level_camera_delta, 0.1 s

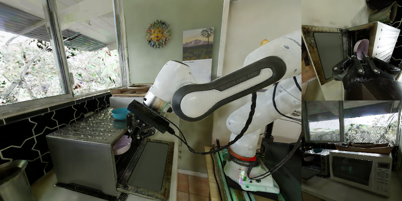R -87 256 432, -54 84 12, -80 -55 22, 22. Camera 476, -1 23 97, 100 4 0

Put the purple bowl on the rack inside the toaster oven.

R553462488504500498540
